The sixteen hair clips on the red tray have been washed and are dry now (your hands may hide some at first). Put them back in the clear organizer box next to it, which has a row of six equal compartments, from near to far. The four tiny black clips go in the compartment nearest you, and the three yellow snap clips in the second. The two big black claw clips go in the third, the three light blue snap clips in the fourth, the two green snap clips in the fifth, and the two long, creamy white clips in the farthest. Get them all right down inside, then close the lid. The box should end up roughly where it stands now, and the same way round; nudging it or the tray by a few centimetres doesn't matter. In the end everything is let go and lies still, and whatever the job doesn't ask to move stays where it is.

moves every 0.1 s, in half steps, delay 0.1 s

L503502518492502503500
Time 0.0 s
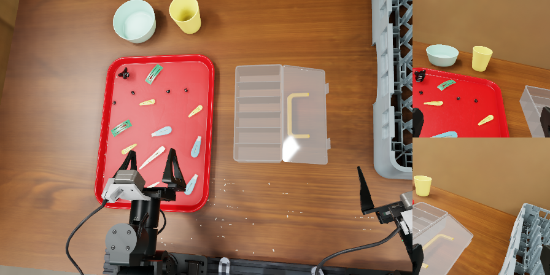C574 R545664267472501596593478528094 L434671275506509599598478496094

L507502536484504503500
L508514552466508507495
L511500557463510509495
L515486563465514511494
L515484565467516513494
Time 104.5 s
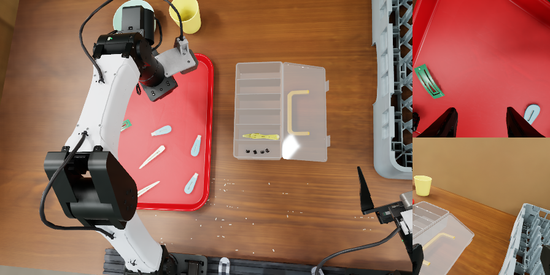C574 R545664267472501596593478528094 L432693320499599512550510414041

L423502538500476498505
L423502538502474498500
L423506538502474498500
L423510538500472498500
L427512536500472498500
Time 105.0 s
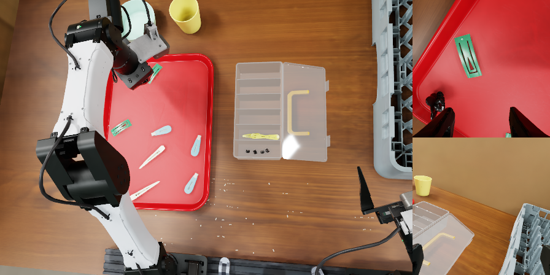C574 R545664267472501596593478528094 L416694329498599512562511422045

L434514529500474498500
L446514524500478498500
L455512520502482498500
L463510515502484498500
L475506508500488498500
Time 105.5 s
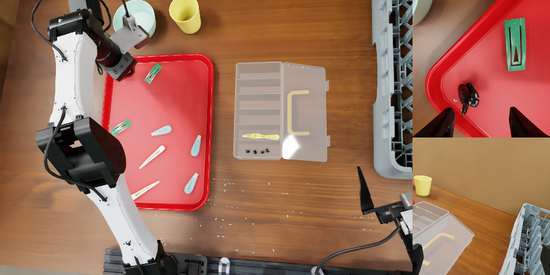C574 R545664267472501596593478528094 L405698335497599512571511430045

L476506506500490498500
L478506506500492498500
L478508504500492498500
L476510504500492498500
L478510504500492498500
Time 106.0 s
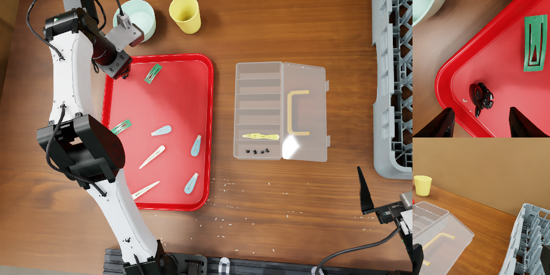C574 R545664267472501596593478528094 L401699337496599512573511432045

L478508506498494498500
L482506501498494498500
L486504501
L490502499
L490500499
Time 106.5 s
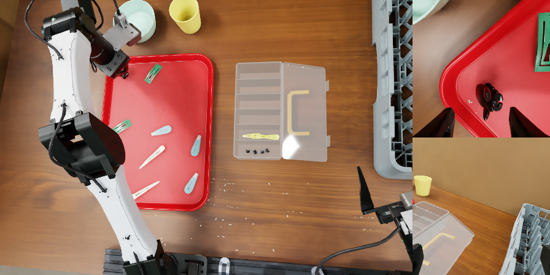C574 R545664267472501596593478528094 L399700338496599511574510433045

L492500499
L492500497
L492502497
L496502498
hold
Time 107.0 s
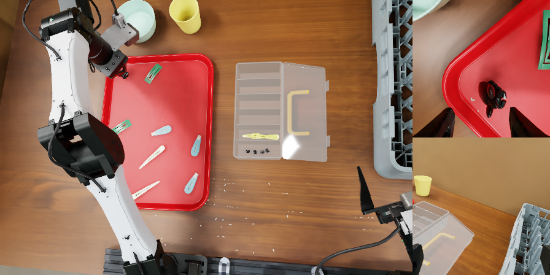C574 R545664267472501596593478528094 L398700337496599511575511434045

hold
hold
hold
L502508498498500498500
L504518496496500496500
L503528492494500496500
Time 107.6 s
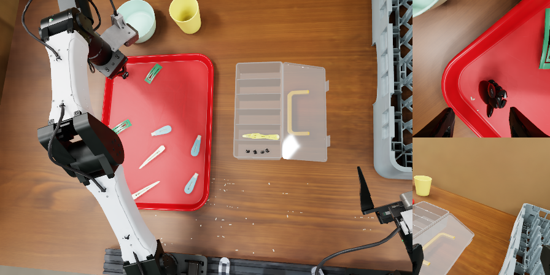C574 R545664267472501596593478528094 L398701337496599510575510435045

L503534490492500497500
L501536490490500497500
L501540488490500495500
L501540492492500497500
L500532496494500496500
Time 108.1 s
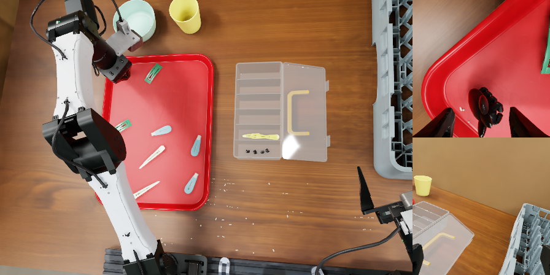C574 R545664267472501596593478528094 L398708336498600505575505434045

L502528498494500496500
L502526498494502496500
L502516498
L502506500
L500498502502500498495
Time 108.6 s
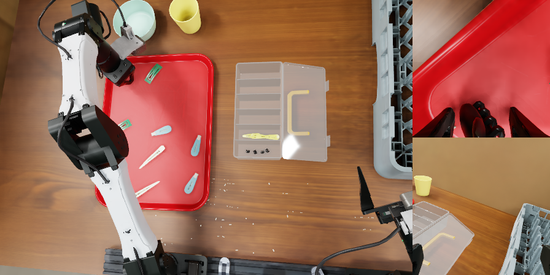C574 R545664267472501596593478528094 L398713335499600500575501434045

L500498502502500498495
L500498502502502500494
L500498502502502500494
L502498500502502500494
L502498498500502498494
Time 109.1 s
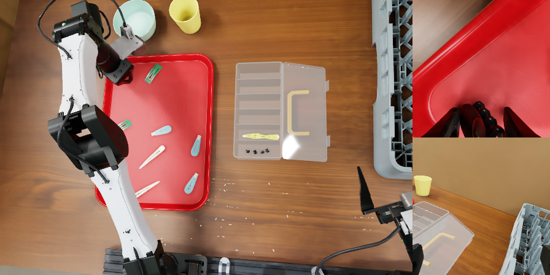C574 R545664267472501596593478528094 L398713335499600500575501434036

L502498498500500498494
L502496498500500500494
L500498500500500500494
L502498498500500500495
L500498498500500500495
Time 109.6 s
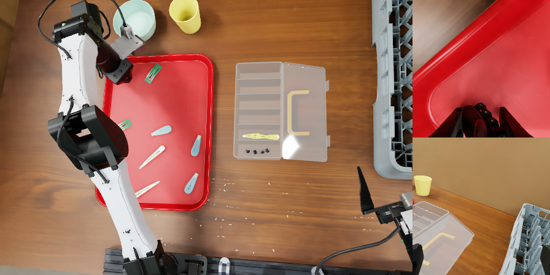C574 R545664267472501596593478528094 L398713335500600500576501434030

L500484498502500500507
L500472498504500502500
L500448502510500503500
L499424508516500505500
L511400507516498505500
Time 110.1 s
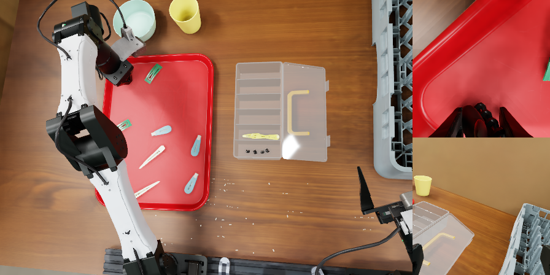C574 R545664267472501596593478528094 L399712333500600500576500434030

L524388500514494503500
L545384490510488501500
L563382483508480499500
L581402482508480499500
L587420481510478499500
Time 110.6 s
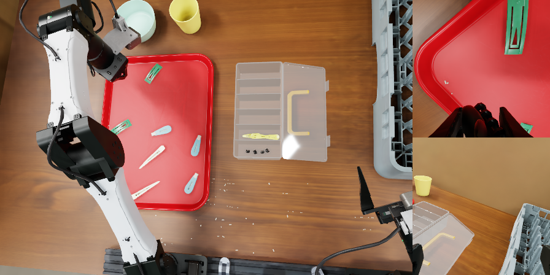C574 R545664267472501596593478528094 L404695330499600503579502439030

L584438473506478498500
L559458481504482498500
L559470481506482498500
L568478475504480498500
L584476467506478498500
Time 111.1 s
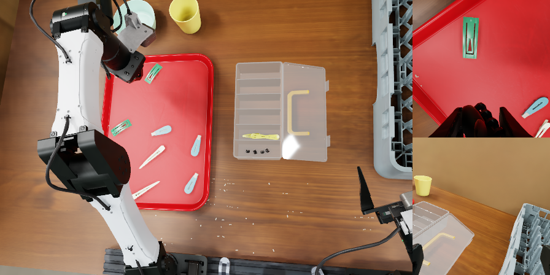C574 R545664267472501596593478528094 L417688324501600503585501447030

L569472481508484497500
L567472479508482497500
L570478476506480498500
L578482468504478498500
L565480479506484498500
